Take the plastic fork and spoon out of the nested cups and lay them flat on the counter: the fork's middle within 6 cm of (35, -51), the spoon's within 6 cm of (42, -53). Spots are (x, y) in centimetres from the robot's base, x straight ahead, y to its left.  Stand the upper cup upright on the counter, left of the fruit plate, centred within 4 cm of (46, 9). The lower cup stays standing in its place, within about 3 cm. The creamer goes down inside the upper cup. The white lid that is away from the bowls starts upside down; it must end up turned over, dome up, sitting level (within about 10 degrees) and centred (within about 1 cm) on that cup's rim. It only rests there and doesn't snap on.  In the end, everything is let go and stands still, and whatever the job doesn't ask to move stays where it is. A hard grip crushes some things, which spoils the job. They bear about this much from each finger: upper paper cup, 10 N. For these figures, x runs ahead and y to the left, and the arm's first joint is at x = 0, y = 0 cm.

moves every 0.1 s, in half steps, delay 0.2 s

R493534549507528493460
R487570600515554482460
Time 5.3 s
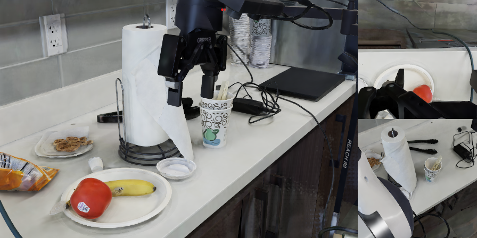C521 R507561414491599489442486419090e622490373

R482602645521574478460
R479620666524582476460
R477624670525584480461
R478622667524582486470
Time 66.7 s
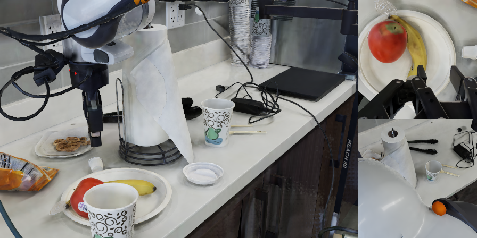C521 R459595460500600504474496597042e558488404

R503498498
R503498498
R503498498
R503498498
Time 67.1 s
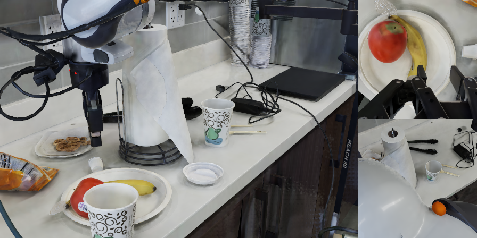C521 R459595460500600504475496597042e558488404

R503498498
R503498498
hold
hold
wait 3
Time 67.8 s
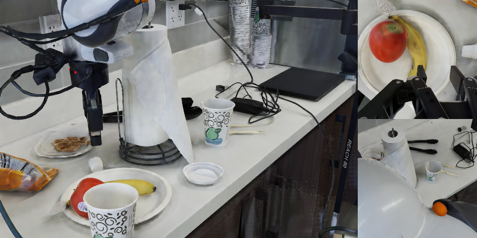C521 R459595460500600504475496597042e558488404

R491536553503498500500
R478568608507496503500
R466596643510494503500
R454614661511490505500
R454610623507490503500
R457600579504492502500
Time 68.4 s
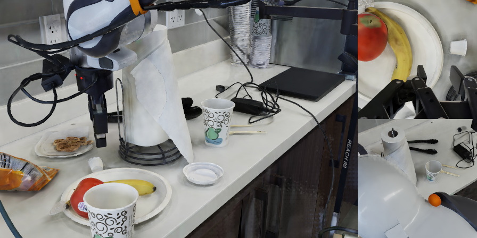C521 R460601471500600507475493597042e554491407

R462580544502492503500
R465566527502492503500
R470548523501494504500
R473540521501494504500
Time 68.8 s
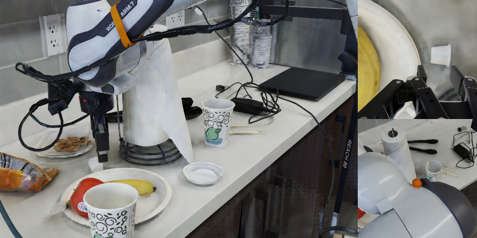C521 R458616482500600509474491596042e546497414

R477532519501494504500
R480532517500494503500
R481532515500494503500
R483532514500494503500
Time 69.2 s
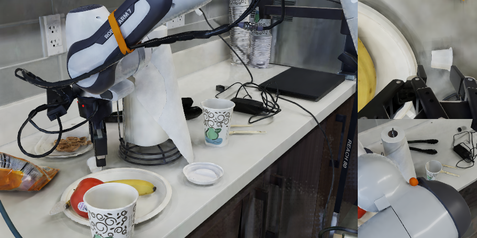C521 R456618482499600510474490596042e544499415

R483532514500494503500
R483532514500494503500
R486532512
R488530511
R490530510
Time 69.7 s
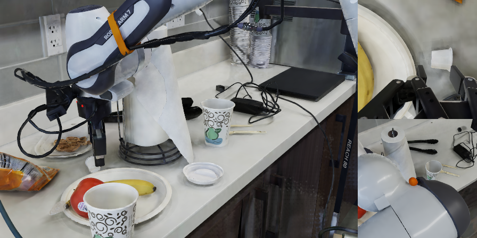C521 R455618483498599510473489596042e544499415

R490530510
R491530509
R491530509
R498508504
R503486498
R491480501
R477476506
R479478505
R481482504
R486490500
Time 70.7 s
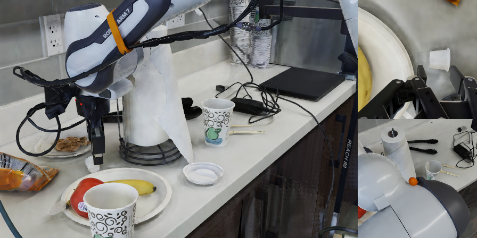C521 R454617484498599511473489596042e544499415

R490494500
R490496500
R490498500
R490498500
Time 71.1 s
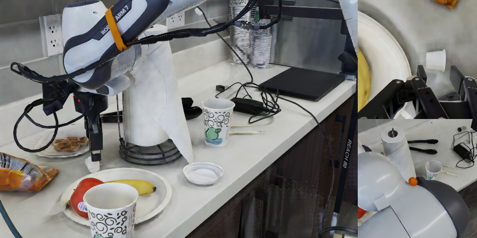C521 R453615484498599511473489596042e544499415

R492500499
R494502499
hold
hold
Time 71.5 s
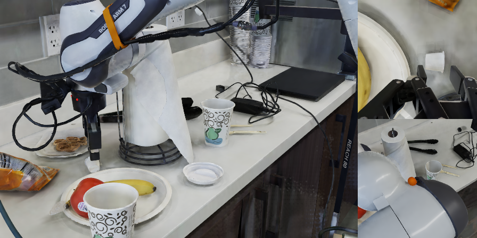C521 R452615484498599510471489595042e543500415

hold
hold
hold
hold
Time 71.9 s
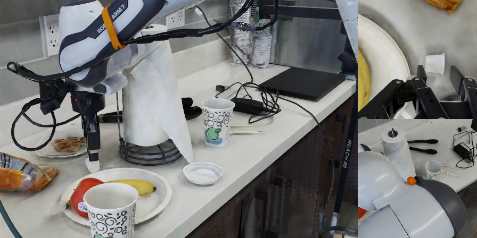C521 R452615484498600510471490595042e543500416

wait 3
R501512502
R499524506
R500534507
R497540507
R494534509
R491526509
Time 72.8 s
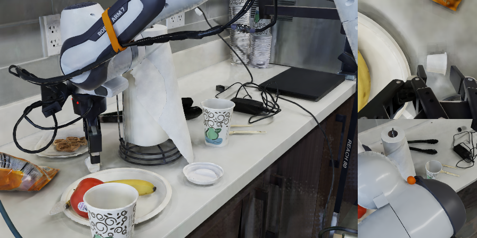C521 R453618484499600509471491595042e542501416

R490516507
R490508507
R490504507
R490502507
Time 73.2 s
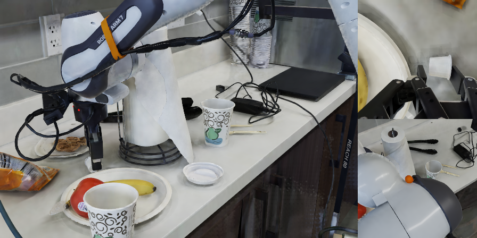C521 R453621484499600508471492595042e541502417

R492504506
R495504503
R500504503
R500502503
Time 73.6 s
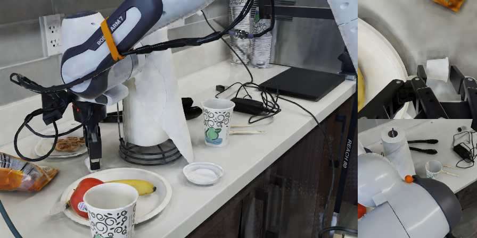C521 R452621485498600509471490595042e541502417

hold
hold
hold
R501498502500500500460
R503498500500500500460
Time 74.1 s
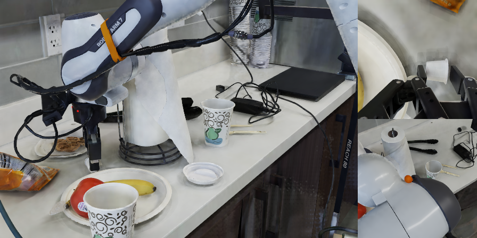C521 R452622485497600509471490595042e541503418

R502498499500500500461
R502500499500500500471
R502500499500500500474
R502500499500500500474
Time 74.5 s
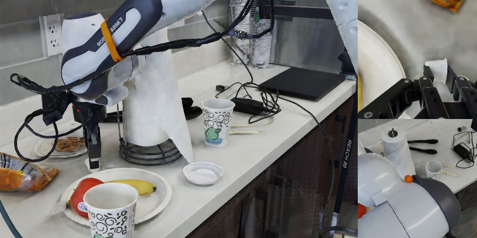C521 R452622485497600510471490595026e541502418

R502500499500500500474
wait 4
R502480496
R503460493
R503420490
R507386485
R516374457497498495490
R524376430494498495490
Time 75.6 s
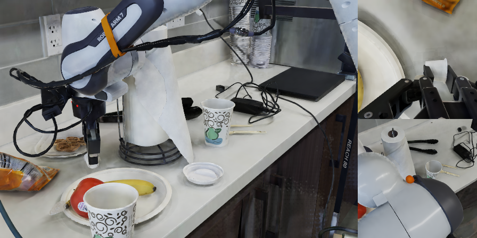C521 R451617486496599510472489595026e542501416

R533394397492496496490
R541412374491496494490
R553430353489496495490
R560440341489496495490
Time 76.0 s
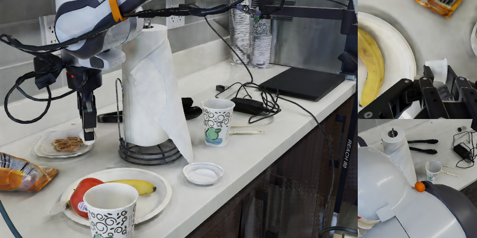C521 R451600478496600508469491595026e549494411

R567446334491496494490
R573450329494496495490
R577456327494494495490
R581460326497494495490
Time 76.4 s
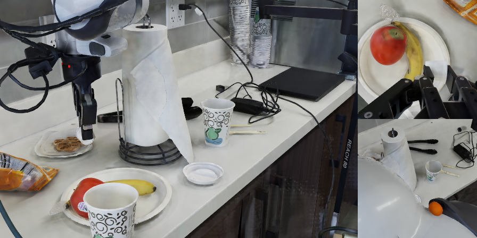C521 R455591456497600503464497593026e559488402

R583470329498492497490
R584478334499492496490
R589496340501492494490
R589510348502490496490
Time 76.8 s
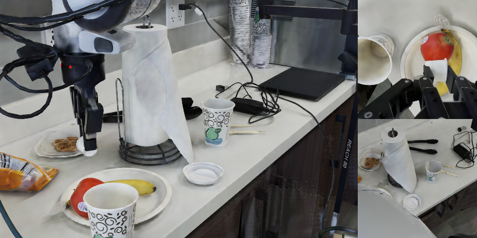C521 R462586431498600500457500590026e571483394

R571512396502496496490
R553508446
R533502484503506500490
R520500501503506500490
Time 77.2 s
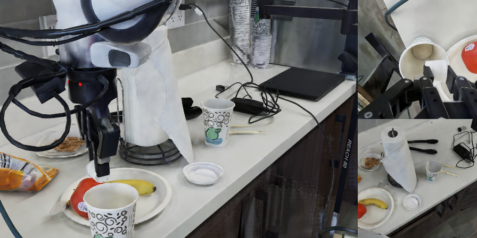C521 R471586409501600499450501587026e581481388

R514500502503506500490
R512500504503506500490
R511500505503506500490
R508500504
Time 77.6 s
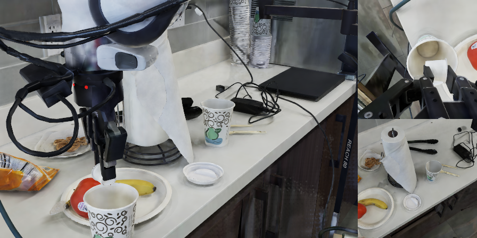C521 R473587408501600499450501587026e584481387

R505498504
R502498503
hold
hold
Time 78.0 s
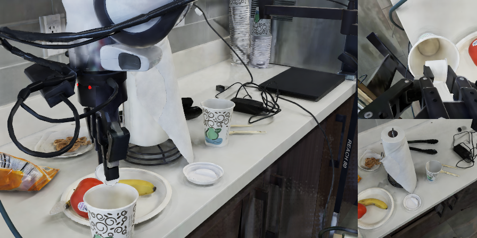C521 R474586408501600500453501588026e585481386

hold
hold
hold
hold
hold
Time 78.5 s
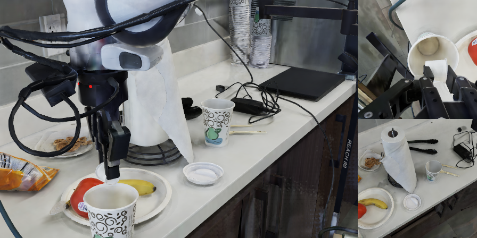C521 R474586408500600500453500588026e586481386

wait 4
R498530501
R498558501
R498586501
R500600500
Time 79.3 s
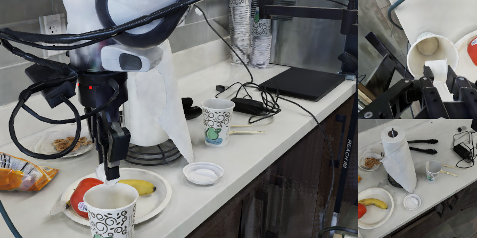C521 R474588408500600501452500588026e585481386

R500594500
R500580500
R498556501
R498536501
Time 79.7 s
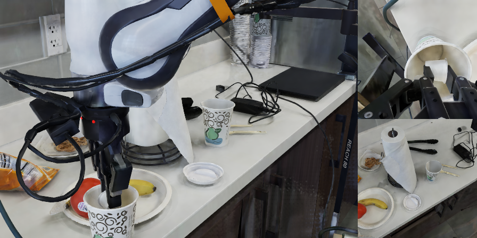C521 R474601408500600500452500588026e579481388

R498518501
R498508501
hold
hold
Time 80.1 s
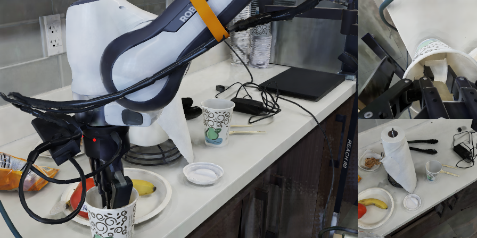C521 R474607408501600500452500588026e576482389

hold
R500502500500500500514
R500502500500500500506
R500472500500500500506
R500442500
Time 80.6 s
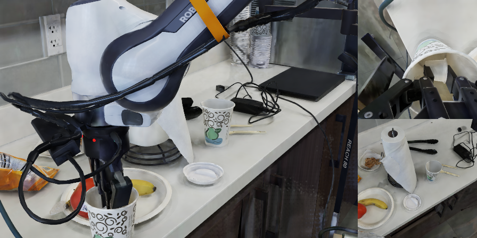C521 R474607408501600500452500588029e576482389

R500406500
R503378498
R523390523511490495500
R543414548520480491500
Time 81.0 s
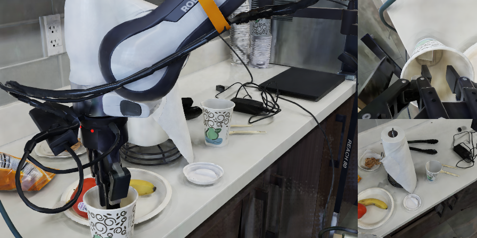C521 R473601409500600501452499588031e578481388

R568454579535466483500
R584484602543454477500
R598510619547446470500
R610524626548444464500
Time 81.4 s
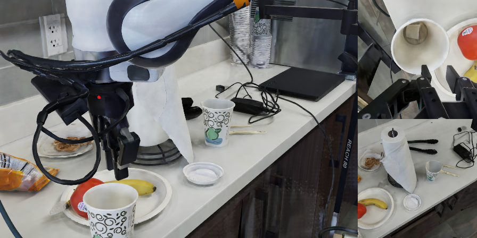C521 R478590418503599515444489582031e586481386

R615534629546442458500
R613540631542440456500
R609550624537442455500
R604556618532444455500
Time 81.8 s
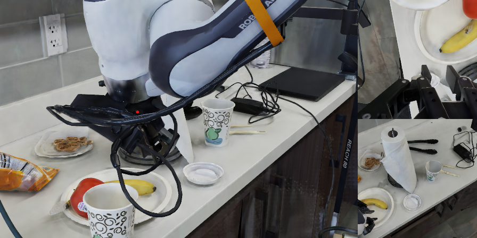C521 R492594439513589543422482560031e588481384

R573540576519460467500
R541524537506476481500
R512506511500486490500
R498496504498490494500
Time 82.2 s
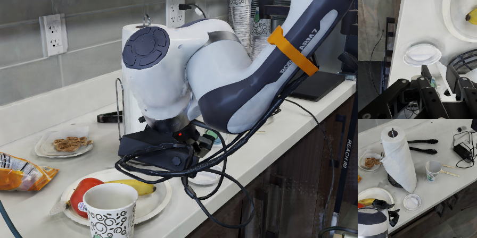C521 R507601455517577561408490538031e587481384

R498496504497492495500
R500496503497494495500
R500496503
R500496503
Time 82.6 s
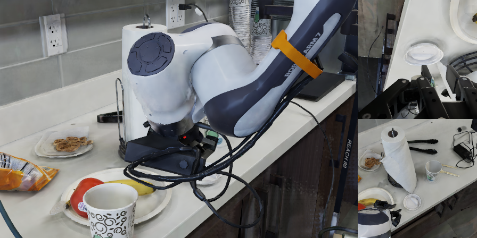C521 R507602456517576562406493534031e587481384

R500496503
R500496503
R498496501
hold
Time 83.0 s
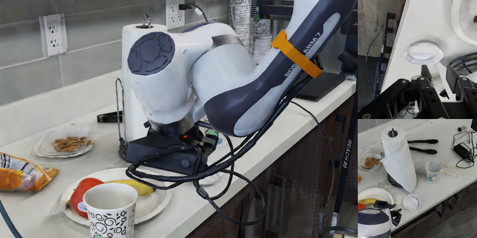C521 R507602456517577562406494533031e587481384

hold
hold
hold
hold
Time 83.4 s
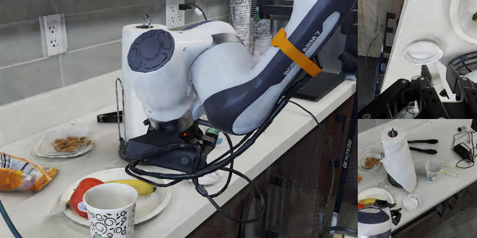C521 R507602457517577562406494533031e588481384

R514538520504494495540
R526576540508490487540
R536608555508486487540
R540630557506488488540
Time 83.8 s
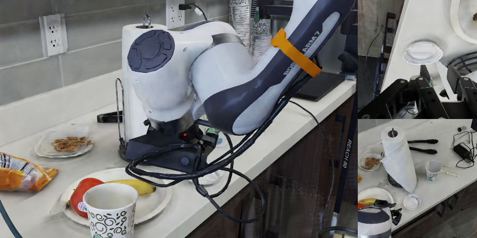C521 R508602458517576563405495532039e586481385

R530620550503492493537
R519602541500496497529
R507572534500500500520
R497546534501500502511
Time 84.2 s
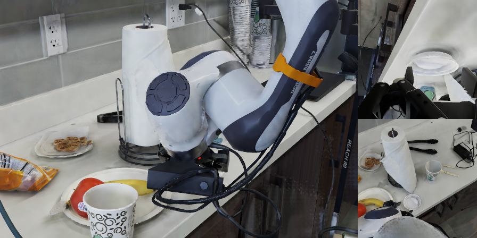C521 R514617466518573566403501525074e577482392

R491528526
R490518517
R489514508
R491514504502498506500
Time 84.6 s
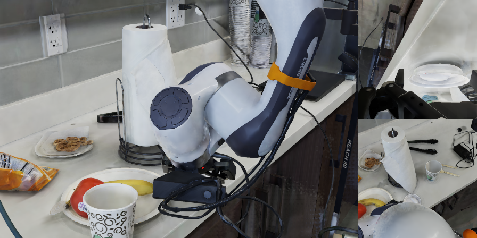C521 R516623470519573566403503526090e571483398

R492514503
R494514502
R497512502
R497510500
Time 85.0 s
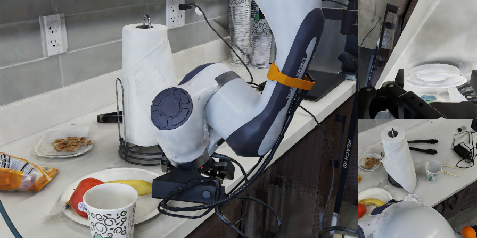C521 R515623471518573566403501525090e570483399

R498504501
hold
hold
hold
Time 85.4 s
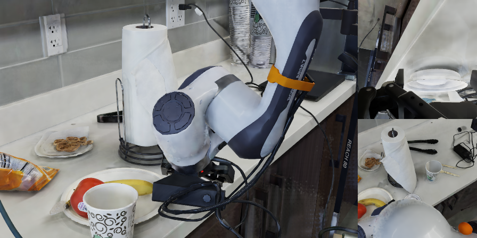C521 R515625471517573566403500525090e569484400

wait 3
R501498504
R504498509
R505498514
R506498515
R503498515
R503500515
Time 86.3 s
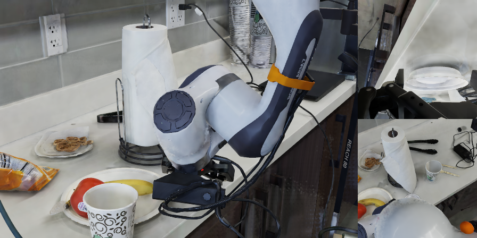C521 R515625472517573566403499525090e569484400

R502500513
R502500513
R502502513
R501502512
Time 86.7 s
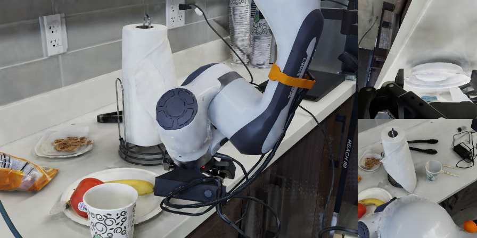C521 R516624475517573566403499525090e570484400

R501502509
R501502509
R499502506
R500502503
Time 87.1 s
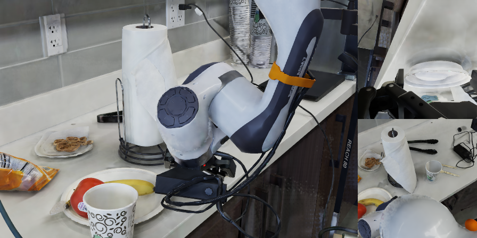C521 R516624476517573567403499526090e570484401

hold
hold
R498502501498498497494
R498502501498498497494
R500502500499500498495
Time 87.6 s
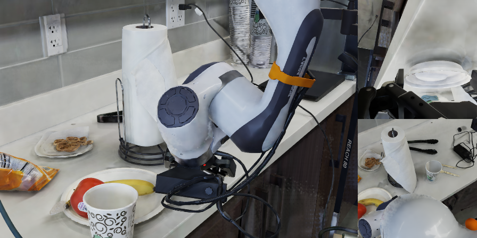C521 R516624477517573567403499526089e570484401

hold
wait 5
R502490499
R502478499
R499444488
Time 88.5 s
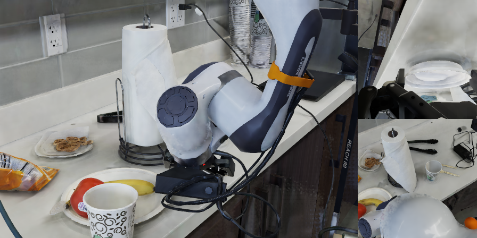C521 R516624477517573566403499525088e570484401

R496412481
R496416481
R500432483506496501490
R510458483506498498490
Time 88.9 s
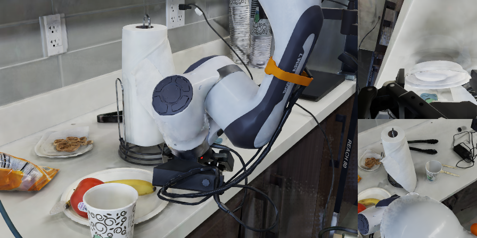C521 R515620477518575564404501526088e572483399

R517478483505500497490
R516484484
R514484485505500497490
R511484488
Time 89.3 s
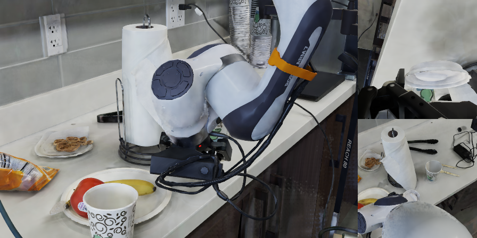C521 R514615476517575565403500525088e576482395

R507486493
R505490497
R503496500
hold
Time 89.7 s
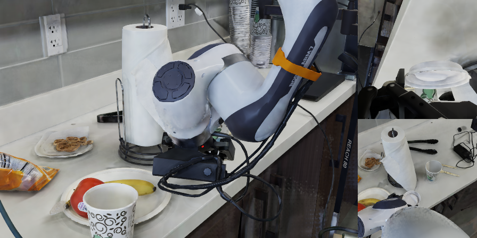C521 R515613474517573566403500525088e578482394

hold
R497504502
R497504502
R497504502
R497504502
R497504502
R497504502
R497504502
R497502502
R497502502
R497500502
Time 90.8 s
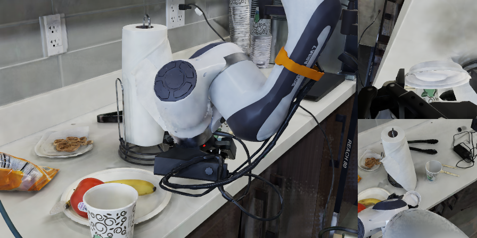C521 R516613474517573566403500525088e579482393

R497500502
R497500502
hold
hold
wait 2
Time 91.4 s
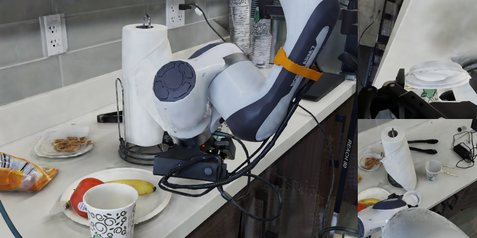C521 R516613474517573566403500525088e578482393

hold
R496484466510474469490
R491470431517450437490
R480456404526432411490
R478448391529424402490
R478446398531424395490
R479446407532428389490
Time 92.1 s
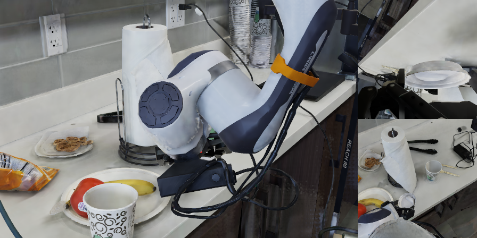C521 R513609466521561576405530502088e576482390

R478448413536434387490
R474452413539438385490
R469452410542444383490
R460452408546446385490
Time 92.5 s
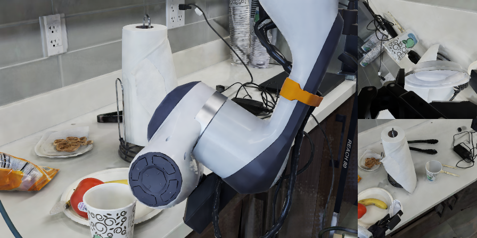C521 R508601450516535592441578481088e572483386

R452450404552452386490
R446450401556456388490
R444454395561464392490
R445456390566468395490
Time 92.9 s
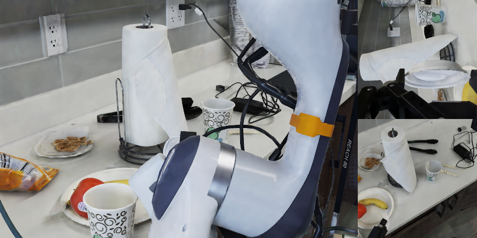C521 R505593435503506600502600494088e561485384

R446462384570476402490
R448466380574480407490
R450474376577486415490
R451482373578490423490
